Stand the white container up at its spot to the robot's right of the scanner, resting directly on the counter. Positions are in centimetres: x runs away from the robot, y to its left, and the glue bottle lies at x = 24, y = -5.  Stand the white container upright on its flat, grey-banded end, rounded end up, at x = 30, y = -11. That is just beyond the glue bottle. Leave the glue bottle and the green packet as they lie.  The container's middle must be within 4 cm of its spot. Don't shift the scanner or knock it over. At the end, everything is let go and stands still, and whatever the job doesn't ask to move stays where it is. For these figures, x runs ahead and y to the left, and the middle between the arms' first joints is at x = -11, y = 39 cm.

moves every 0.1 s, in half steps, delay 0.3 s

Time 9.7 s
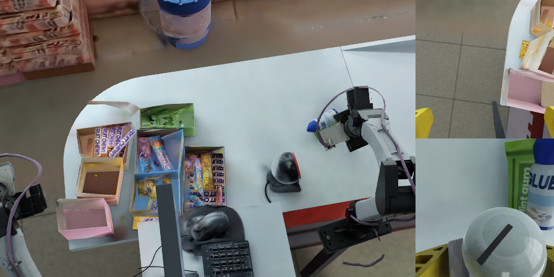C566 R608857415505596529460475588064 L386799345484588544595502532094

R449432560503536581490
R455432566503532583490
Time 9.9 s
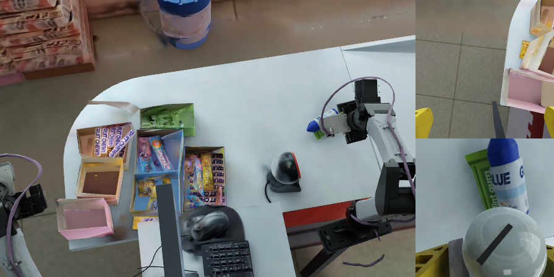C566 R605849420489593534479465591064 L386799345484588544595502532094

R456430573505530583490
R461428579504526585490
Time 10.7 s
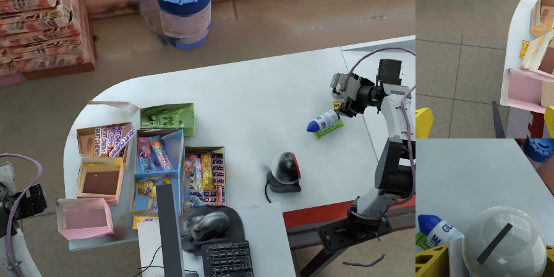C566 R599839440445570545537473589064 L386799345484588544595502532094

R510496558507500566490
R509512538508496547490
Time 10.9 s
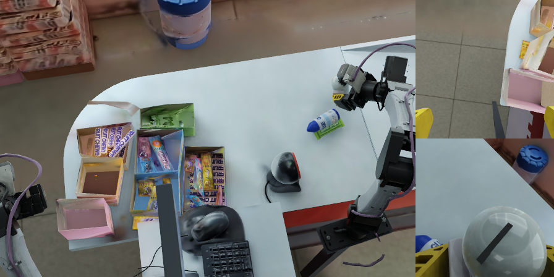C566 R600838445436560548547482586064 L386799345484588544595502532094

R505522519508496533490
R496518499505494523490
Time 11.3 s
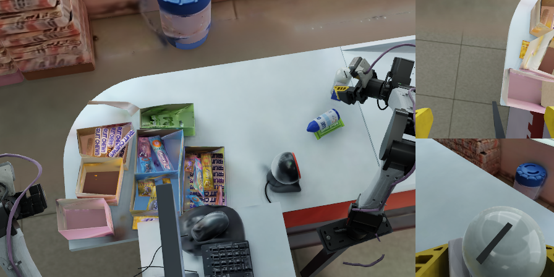C566 R604845454426543551555497583064 L386799345484588544595502532094

R491488495504494513490
R491484495504494513490
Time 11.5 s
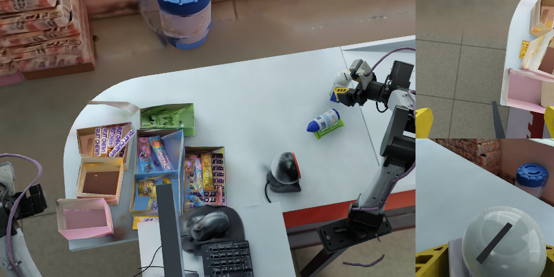C566 R604848453425542551556500583064 L386799345484588544595502532094

R491484495504494513490
R491484495504494513490
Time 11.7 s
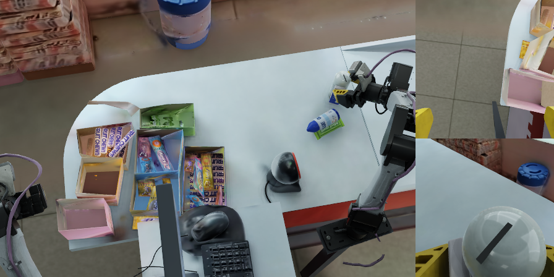C566 R604850453424542550556500583064 L386799345484588544595502532094

R491484495504492513490
R491484495504492513490
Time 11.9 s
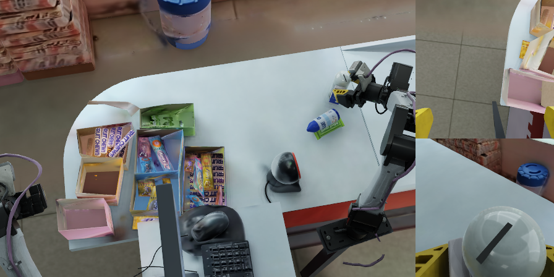C566 R604850453424542551556500583064 L386799345484588544595502532094

R491484495504492513490
R491484495502494512490
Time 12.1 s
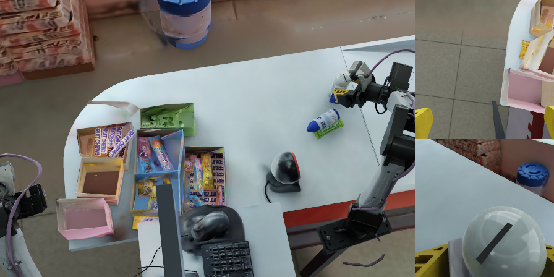C566 R604850453425542551556500583064 L386799345484588544595502532094

R491484495502494512490
R491484495504494513490
R491484495504494513490
R491484495504494513490
R491484493502494512490
R491484493502492512490
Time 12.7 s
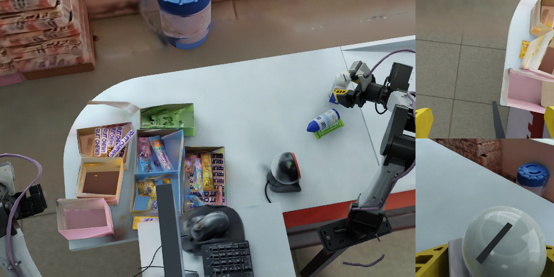C566 R604850453424541551556500583064 L386799345484588544595502532094

R491484493502492512490
R491484493502492512490
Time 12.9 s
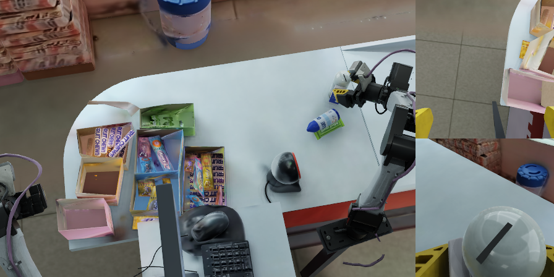C566 R604850454424541551556500583064 L386799345484588544595502532094

R491482495504494513490
R493482495504494513490
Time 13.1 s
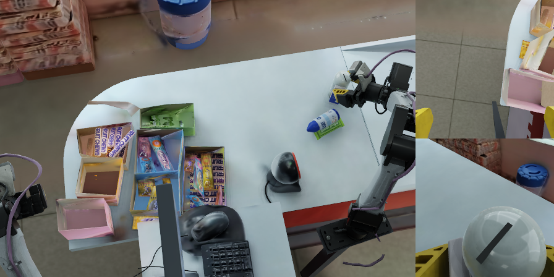C566 R604850453424541551556500583064 L386799345484588544595502532094

R493482495504492513490
R491482495504492513490
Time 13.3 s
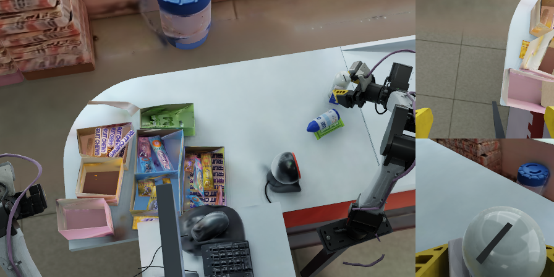C566 R604850453424541551556501583064 L386799345484588544595502532094

R491482495504492513490
R493482495505494511490
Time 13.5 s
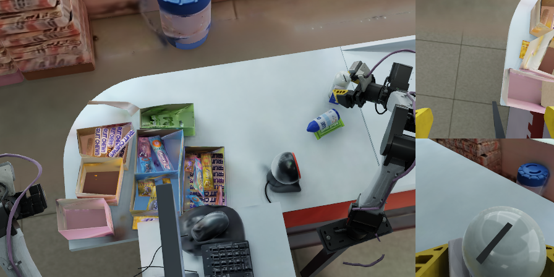C566 R604850453424541551556501583064 L386799345484588544595502532094

R493482495505494511490
R493482495505494511490
R491488495505494511490
R489494492503494508490
R489498492503494508490
R489502492501494506490
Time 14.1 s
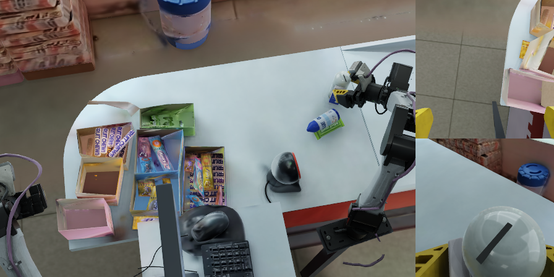C566 R604850453424541550556501583064 L386799345484588544595502532094

R489506494501494506490
R489506494501494506490
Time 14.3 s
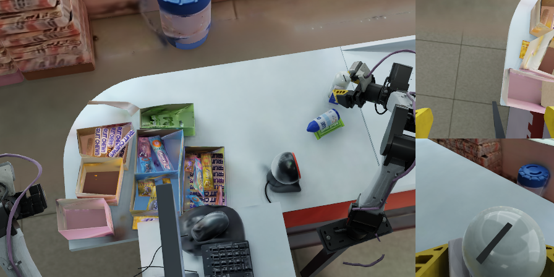C566 R604850453424541550555501583064 L386799345484588544595502532094

R489510494501494506490
R489512494501494504490
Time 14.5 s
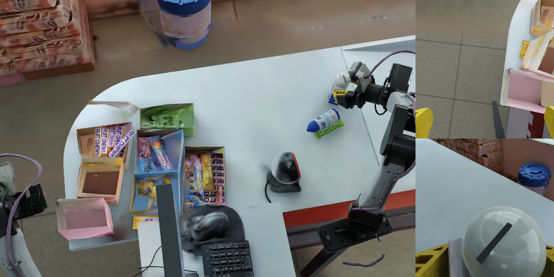C566 R604850453424541550555501583064 L386799345484588544595502532094

R491510495501494504490
R491512495504496503490
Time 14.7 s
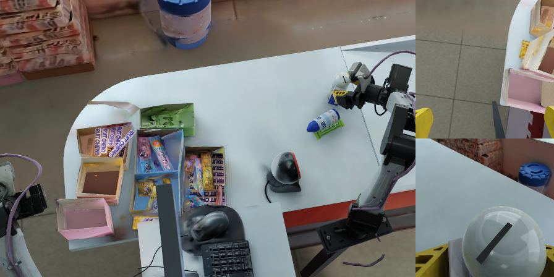C566 R604851453424541550555502583064 L386799345484588544595502532094

R491514495504496503490
R491512495
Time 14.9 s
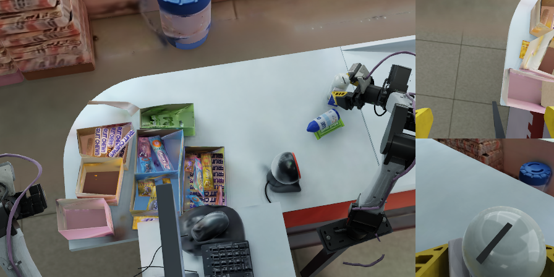C566 R604852453424541550555502583064 L386799345484588544595502532094

R500500500500500500490
hold
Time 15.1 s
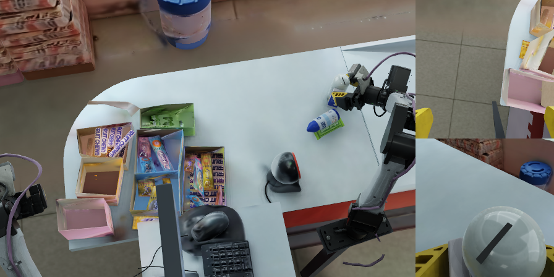C566 R604853453424541550555502583064 L386799345484588544595502532094

hold
hold
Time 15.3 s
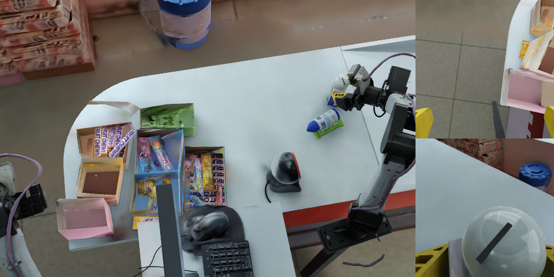C566 R603853453424540550555501583064 L386799345484588544595502532094

R498500500500500500532
R498500500500500500532
R500500500500500500527
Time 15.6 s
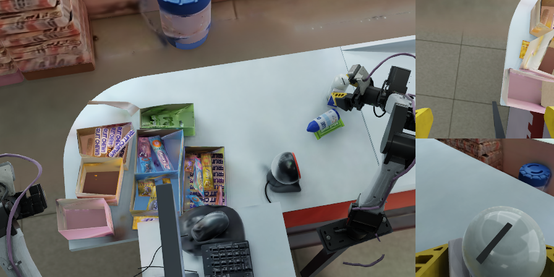C566 R603853453424540550555501583064 L386799345484588544595502532094

hold
hold
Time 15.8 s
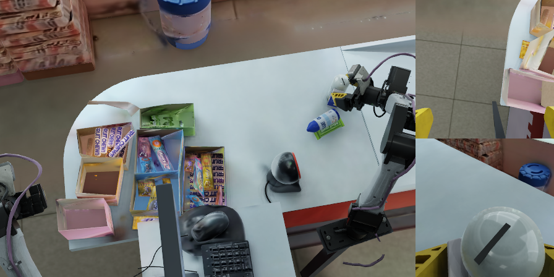C566 R603853453424540550555501583079 L386799345484588544595502532094

hold
hold
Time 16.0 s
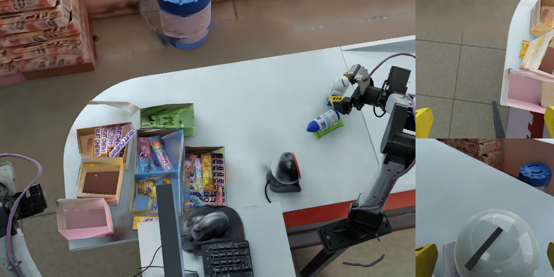C566 R603853453424540550555501583094 L386799345484588544595502532094

R509486493
R520472485
R534448474
R549420470
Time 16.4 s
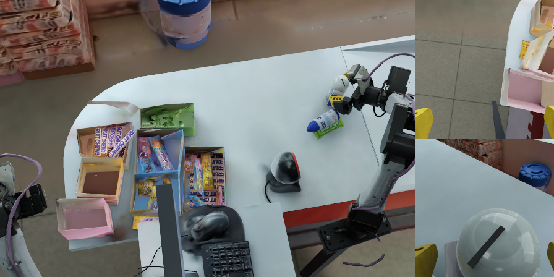C566 R603853452424541550555501583094 L386799345484588544595502532094

R553400465506498501500
R546396458506494503500
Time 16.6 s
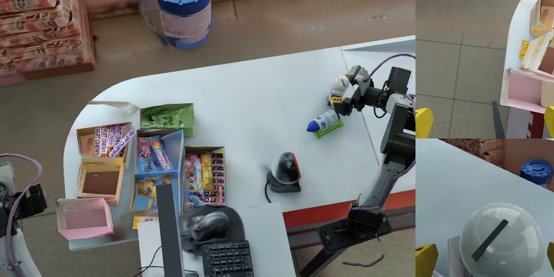C566 R605853451424542549555503583094 L386799345484588544595502532094

R530416456501492504500
R518432456499492506500
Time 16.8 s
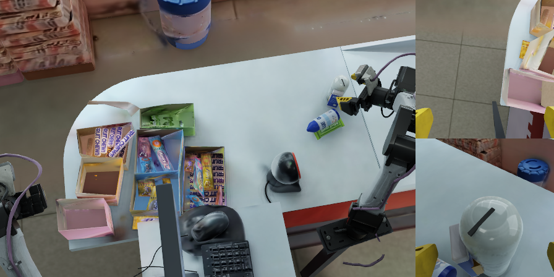C566 R610849450425543551557502582094 L386799345484588544595502532094

R501456464499492508500
R492468473499494508500
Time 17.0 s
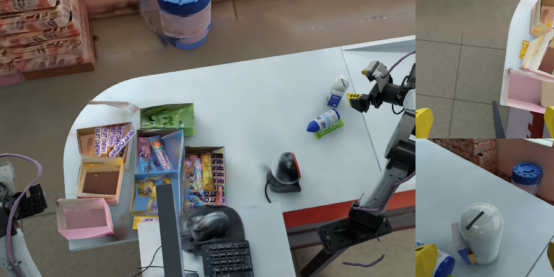C566 R614843449426542552557499582094 L386799345484588544595502532094

R490472483503496506500
R491472489505496505500
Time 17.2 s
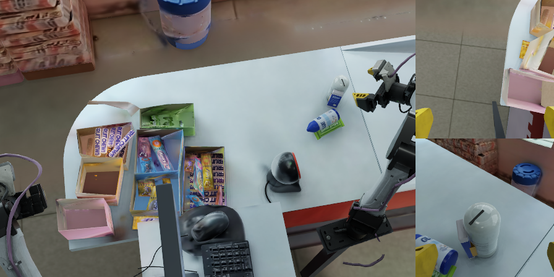C566 R618838447426543551557499582094 L386799345484588544595502532094

R493470491505496505500
R493472493505498505500
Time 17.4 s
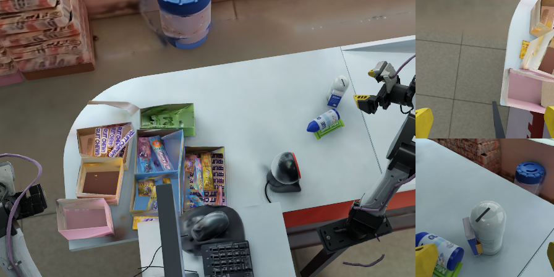C566 R618838445425543550556501583094 L386799345484588544595502532094

R495470495505498505500
R495470495506498503500
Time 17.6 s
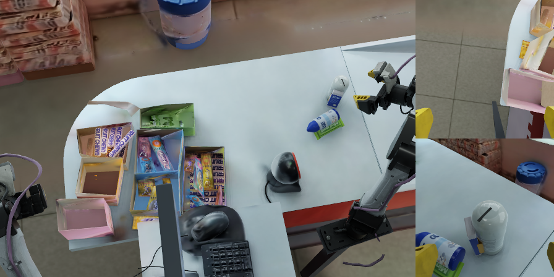C566 R617838445424543549555502583094 L386799345484588544595502532094

R495470495506498503500
R495470495508498503500
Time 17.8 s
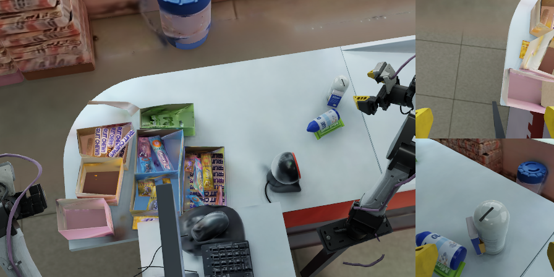C566 R617838444424543549555502583094 L386799345484588544595502532094

R496470497508498503500
R496470497508498503500
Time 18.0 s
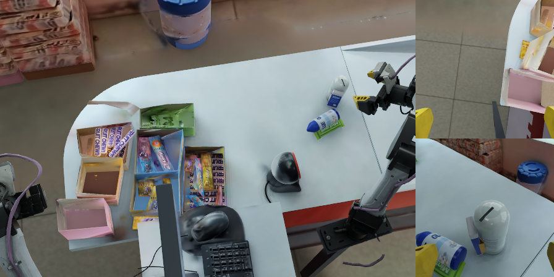C566 R617838444424543549555502583094 L386799345484588544595502532094

R496470497508498503500
R496470497508498503500
R496470497508498503500
R496474497506498503500
R498480498
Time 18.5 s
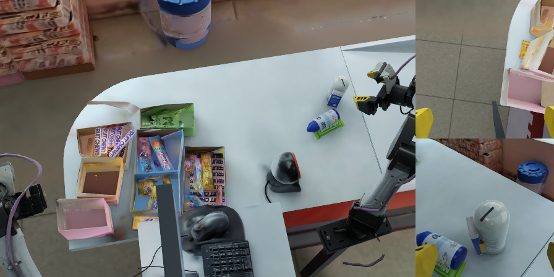C566 R617838444424543549555502583094 L386799345484588544595502532094

R498492498
hold
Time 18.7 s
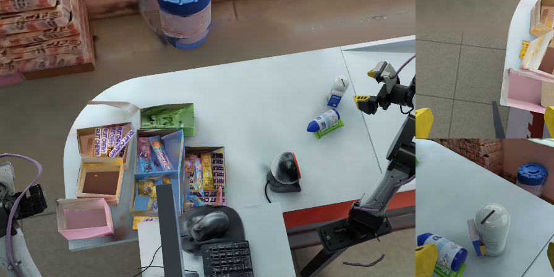C566 R617836444424542549555501584094 L386799345484588544595502532094

hold
hold
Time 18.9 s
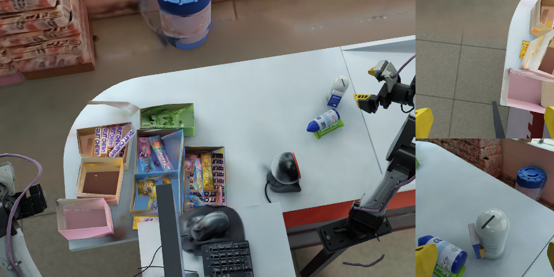C566 R617834444423541550554500584094 L386799345484588544595502532094

hold
hold
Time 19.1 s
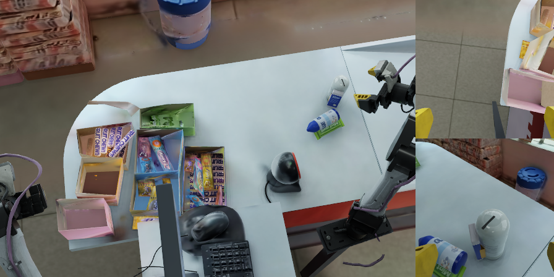C566 R617834444423541550554500584094 L386799345484588544595502532094

hold
hold
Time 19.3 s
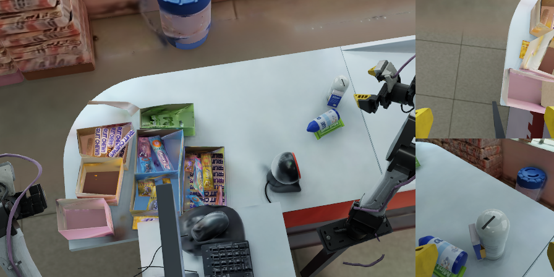C566 R617834444423541550554500584094 L386799345484588544595502532094

hold
hold
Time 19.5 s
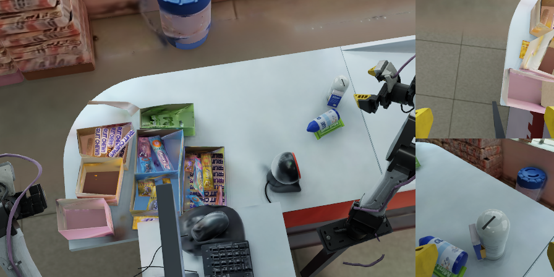C566 R617834444423541549554500584094 L386799345484588544595502532094

hold
hold
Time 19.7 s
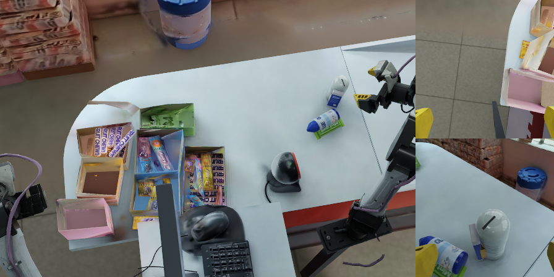C566 R617834444423541549554500584094 L386799345484588544595502532094

hold
hold
